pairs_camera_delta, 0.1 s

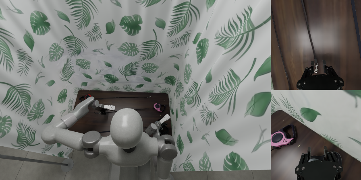R 274 298 1337, 59 -7 81, 61 69 -39, 40. L -281 206 1364, 24 38 89, -6 93 -37, 27. Camera 1388, 2 -51 -86

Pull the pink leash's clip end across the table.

done
